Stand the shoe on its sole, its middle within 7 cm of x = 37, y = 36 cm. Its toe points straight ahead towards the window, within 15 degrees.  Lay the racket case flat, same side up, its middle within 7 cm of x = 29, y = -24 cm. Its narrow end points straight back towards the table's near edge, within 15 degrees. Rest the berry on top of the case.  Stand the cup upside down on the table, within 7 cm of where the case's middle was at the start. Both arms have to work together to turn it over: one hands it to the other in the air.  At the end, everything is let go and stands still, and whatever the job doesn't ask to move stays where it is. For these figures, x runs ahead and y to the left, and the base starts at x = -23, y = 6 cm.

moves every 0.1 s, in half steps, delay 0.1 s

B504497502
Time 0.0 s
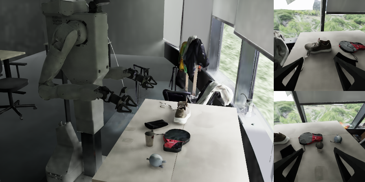C521 R498674631589536471467504406089e351665690 L537675743588535468466500406089e386664794 E500560

R502496495 B509495501
R502494495 B513493501
R501496497 B516491500
R501496497 B517490500
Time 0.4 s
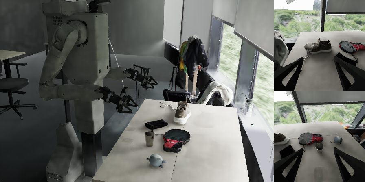C521 R499674629589536471467504406089e352665688 L538675742588535468466500406089e387664792 E500560

R501498497 B517489500
B517489500
B517489500
B517489500
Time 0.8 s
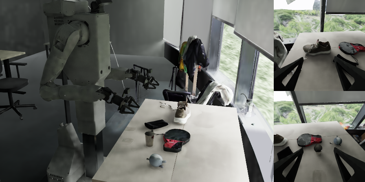C521 R503674626589536471467504406089e355665684 L541675739588535468466500406089e390664789 E500560

B517489500
B517490500
B517490500
B517490500
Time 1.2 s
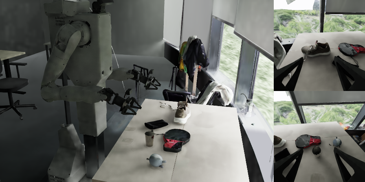C521 R506674621589536471467504406089e358665680 L545675734588535468466500406089e393664784 E500560

B517489500
B517489500
B517489500
B517489500
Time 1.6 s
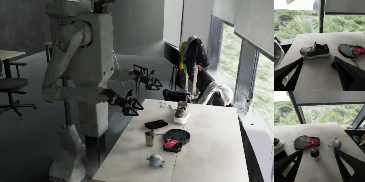C521 R509674618589536471467504406089e361665676 L548675731588535468466500406089e396664781 E500560

B517489500
B517490500
B517490500
B517490500
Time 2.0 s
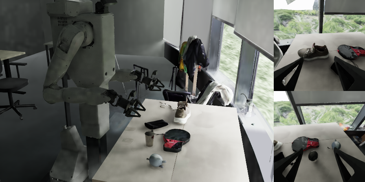C521 R512674614589536471467504406089e364665673 L550675727588535468466500406089e399664777 E500560

B517489500
B517489500
B517489500
B517489500
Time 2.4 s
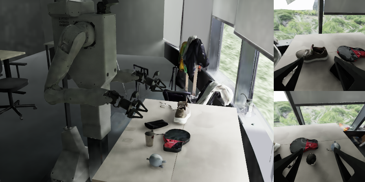C521 R515674611589536471467504406089e367665669 L553675723588535468466500406089e402664773 E500560

B517489500
B517490500
B517490500
B517490500
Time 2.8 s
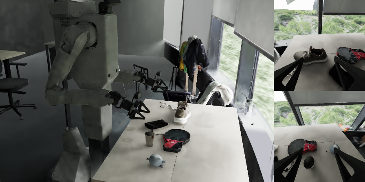C521 R518674606589536471467504406089e371665665 L557675719588535468466500406089e406664769 E500560

B517489500
B517489500
B517489500
B517489500
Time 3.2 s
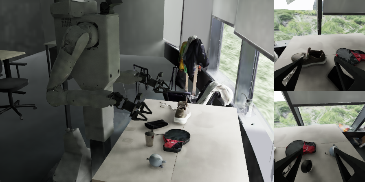C521 R521674603589536471467504406089e373665662 L560675716588535468466500406089e408664766 E500560

B517489500
B517490500
B517490500
B517490501
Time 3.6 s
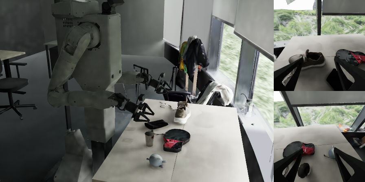C521 R525674599589536471467504406089e377665657 L563675712588535468466500406089e412664762 E500560

B517489500
B517489500
B517489500
B517489500
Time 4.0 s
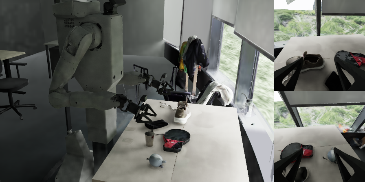C521 R528674595589536471467504406089e380665654 L566675708588535468466500406089e415664758 E500560

B517489500
B517490500
B518490500
B513492500
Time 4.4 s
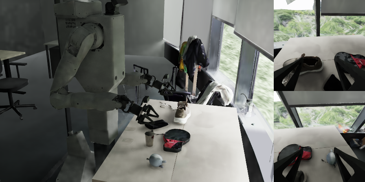C521 R530674592589536471467504406089e383665651 L569675705588535468466500406089e417664755 E500560

B509494500
B505496500
hold
hold
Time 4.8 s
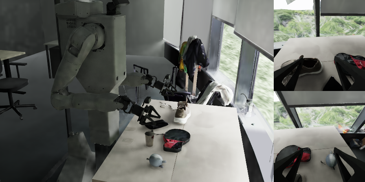C521 R532674589589536471467504406089e385665648 L571675702588535468466500406089e419664752 E500560

hold
hold
R505504502499492503460 L499504492503506501460
R509510507498486505460 L498510484504510505460
R515518512493472511460 L496518472509518507460
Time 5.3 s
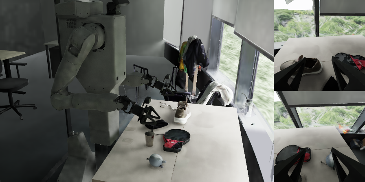C521 R532674590589536473470503405064e384665646 L570675701587536466464500407065e420664754 E500560

R522526513493464515460 L498520465512524509460
R527530516489456517462 L501524455515532512462
R526526514488458515478 L502526452517534511478
R518520508491470512500 L506514470510520505500
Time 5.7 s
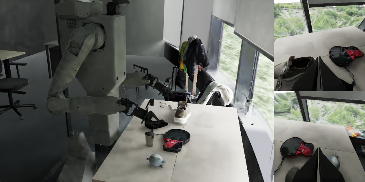C521 R536679594590544494494497400001e384666628 L568681693576546454447503415001e427665761 E500560

R520524508492468513500 L504516471511520507500
R525532516492458518500 L498526458515528512500
R529536521489450521500 L495534446518538515500
R532530505485450518500e559474357 L511524454519536510500
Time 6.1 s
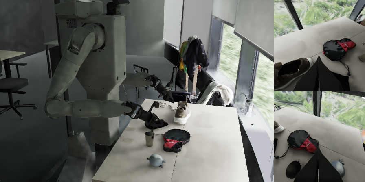C521 R540685600584552516522495403000e388664609 L566687684561556445431504428000e439666769 E500560

R534532505485448518500e572468363 L511522454518534508500
R534534507486448520500e579468378 L506526451517534511500
R532528507487452517500e584468397 L505530456517536513500
R527514499489466510500e565476427 L513514478510520505500
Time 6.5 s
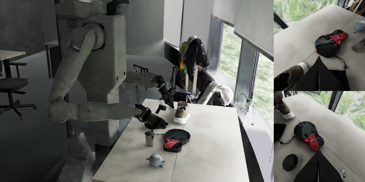C521 R545693604565565540556494418000e401659585 L564694671536569438413502451000e461666776 E500560

R526514497491468510500e565476438 L518512481512520504500
R519510495492478507500 L508510487508512504500
R519518500493476509500 L496528472512522509500
R516512503495478508500 L515512488508512504500
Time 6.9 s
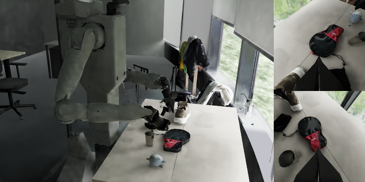C521 R549696605553570547570494429000e411656576 L564697668528574438408502461000e472665778 E500560

R517518505495474510500 L511518479511522507500
R518510498494478506500 L516508492507512502500
R523510494492476507500 L504532477505510502500
R518510496494480506500 L515520488
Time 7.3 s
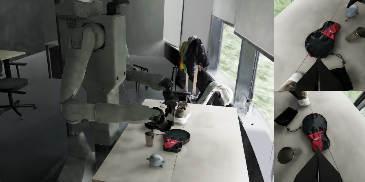C521 R550700608539575554582498443000e421654571 L565701664518578440404500471000e482663777 E500560

R518516504495474508500 L496542472503506503500e520504480
R515512501496480506500 L499524479
R524540508497490503500 L504536477
R535562521498494501500 L511544477
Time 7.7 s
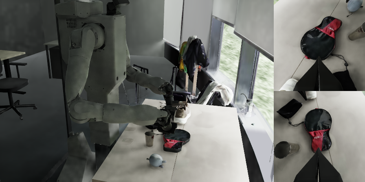C521 R554704608527578556590500457000e431652570 L564709660515579441403499474000e484664774 E500560

R528568520 L504548477
R516554522 L493538481
R510524509 L501516491
R504508501 L504504499
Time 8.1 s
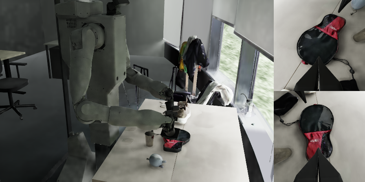C521 R556716612524579557591502459000e437655574 L564716657515579440403498474000e484666770 E500560

hold
R502500495
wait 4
R501516497 L502518499
R501534496 L504536501
R501548496 L505552502
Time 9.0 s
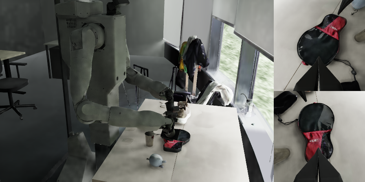C521 R557718611525579556591501459000e437655575 L565718657516579440403500474000e484666770 E500560

R501550502 L504554499
R503542503 L502546495
R502538506 L503540497
R500526506 L501528497
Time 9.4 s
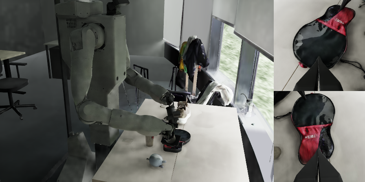C521 R559725608526578556591500458000e439657577 L568726656517577439403500474000e484667767 E500560

R497518510 L492524503
R488518513 L487522505
R488516513 L487520505
R488516513 L487520505
R488516513 L487520505
R488514513 L487520505
R488516513 L487520505
R483520489 L504516501
R477526466 L520514497
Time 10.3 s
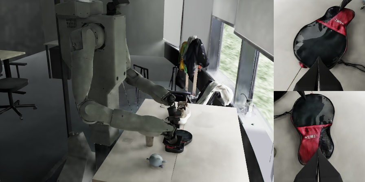C521 R560726608527578556591499458000e440656577 L569726656517577439403501474000e486667766 E500560

R462526465 L545514477
R452522473496502506500 L561518463
R442522487496502508500 L575518450506498500500
R439520503499500509500 L578516440506498500500
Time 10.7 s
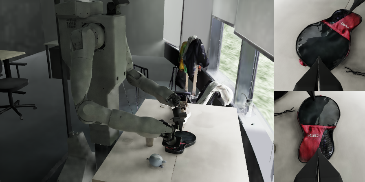C521 R559725605529577557591496458000e438656576 L578726650516577438403499475000e493667758 E500560

R444518520499500509500 L574514433
R450516533498500507500 L566514430
R459514545500498506500 L553514424
R466514548500498506500 L546512420
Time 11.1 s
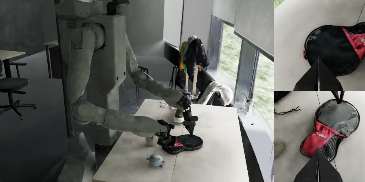C521 R552725607529578556590497457000e432656575 L594726636517577439404500474000e505664741 E500560

R478514557500498506500 L534512418
R487512564 L528514418
R495512568 L514514421
R501512568 L503512425
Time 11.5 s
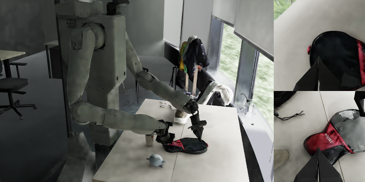C521 R551725617528578556590498457000e431658577 L604726618518578440404501473000e514659723 E500560

R502512552 L491514446
R501512538 L487514464
R497512520 L485514482
R493512509 L488514496
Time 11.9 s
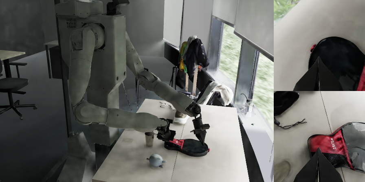C521 R553725624528578557591498458000e433659580 L604726610518578440404502473000e516656714 E500560

R491512503 L488514502
R491510503 L489512504
R491510503 L489512504
R491510503 L488512502
R492510503 L490510501
R492510503 L491510503
R490482501503500501540 L491482505
R490454501508500499540 L490454508
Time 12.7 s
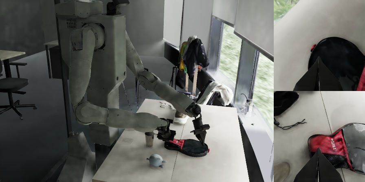C521 R553725624528578556591498457008e432659580 L603726610517579441404500473000e516657715 E500560

R489420500516500496540 L492422518
R495396493516500492540 L500394523
R485394482516506490540 L493400539486490503540
R469404484516508490533 L484422555475478513540
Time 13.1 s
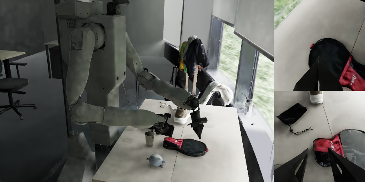C521 R550712626529571564591501458065e427658578 L599712613515579440404498473004e514659722 E500560

R451444488509518495516 L458458577470472522540
R454488495503518501505 L460498555484484514540
R446502504503522503500 L451492558480482516540e414536539
R465492504503520501500 L475482537484486508528
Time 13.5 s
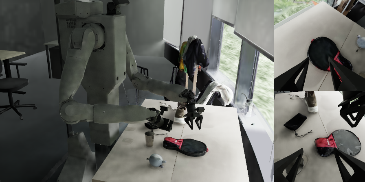C521 R544702622539568562585500447088e415656575 L593706625515572432409482461064e502666732 E500560

R459488498502522499500 L473462554476478511512e419528529
R456496497502518499500 L482472538484484508500
R454498491502522499500 L465474555477480513500e416522526
R453502498503520501500 L471490538486486509500
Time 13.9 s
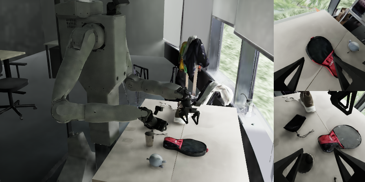C521 R536701621550567555574499433088e401656580 L588701634518563425417469454084e489670737 E500560

R446504503503522503500 L461482557479480514500e414518520
R455500499503520501500 L476482539484486510500
R453498498502522499500 L473466554477478513500e420510514
R456500501502520499500 L479480537486484507500
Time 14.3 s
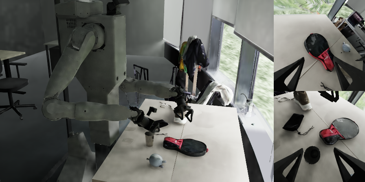C521 R528702620556567548565500424088e389654584 L582699642520557421424458450084e477673740 E500560

R449500501503522501500 L468478552479480512500
R456500501503520501500 L478488533488488507500
R451500501504522501500 L470478551481482511500
R458500500504520501500 L480484533488488509500
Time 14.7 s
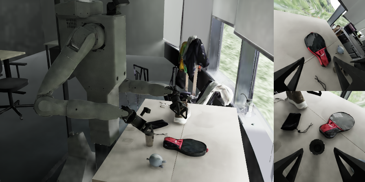C521 R518703619563568538551500414088e376652593 L575697651524550417435445448084e463674741 E500560

R454498497502522499500 L488474538486484507500e459498517
R450500497502526499500 L478484533486486507500e454496521
R460498500502520499500 L487482534489488504500
R472498506504510501500 L496494529496492501500
